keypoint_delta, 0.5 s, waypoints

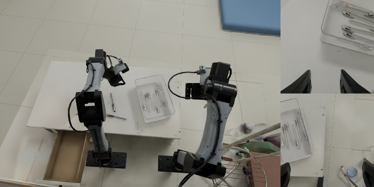R 269 681 366, 2 88 48, 100 -1 -3, 98. L -95 851 527, 56 81 16, 46 -14 -88, 41. Camera 1258, 1 89 46, 100 -1 0

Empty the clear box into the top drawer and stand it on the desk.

R500500500 L631536561525474499553461501
